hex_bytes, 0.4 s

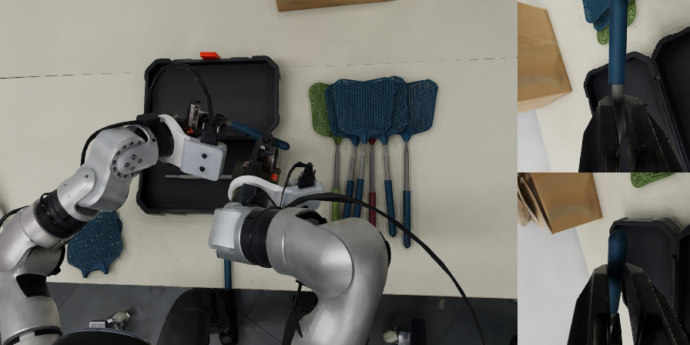R -109 694 208, 12 52 84, -22 84 -49, 12. L -180 692 242, 56 72 40, -32 64 -70, 7. Camera 864, -17 96 23, 98 17 0

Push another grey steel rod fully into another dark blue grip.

80D7FF8037FC80F7EBFFF7F88008008007F37F0C05
